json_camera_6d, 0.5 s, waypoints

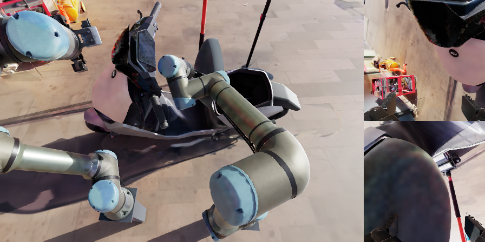R 60 -240 914, 34 -17 93, -88 -40 25, 87. L -334 -235 581, -30 -31 90, 24 89 38, 88. Camera 1568, -1 -54 -84
{"right": {"position": [0.060, -0.240, 0.914], "rotation": [-0.331, 0.899, 0.286, -0.881, -0.404, 0.249], "gripper": 0.087}, "left": {"position": [-0.334, -0.235, 0.581], "rotation": [0.924, -0.329, 0.195, 0.237, 0.894, 0.380], "gripper": 0.088}}

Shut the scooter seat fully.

{"right": {"position": [0.088, -0.241, 0.916], "rotation": [-0.342, 0.897, 0.281, -0.880, -0.411, 0.238], "gripper": 0.087}, "left": {"position": [-0.334, -0.235, 0.581], "rotation": [0.924, -0.328, 0.196, 0.237, 0.894, 0.380], "gripper": 0.088}}
